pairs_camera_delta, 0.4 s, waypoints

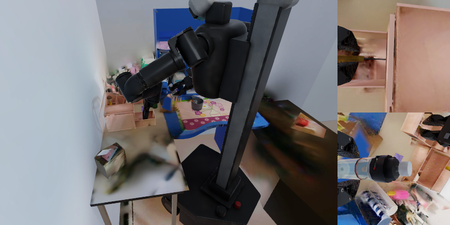R 34 -150 1374, -81 46 37, -30 -86 40, 38. L -164 43 1250, -25 83 51, -21 -56 80, 18. Camera 795, 0 -81 -58

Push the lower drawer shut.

R: position x=+0 y=+0 z=+0 grip=-38 | L: position x=+25 y=-60 z=-30 rotation rx=-0.3 ry=+6.2 rz=+8.4 grip=-18
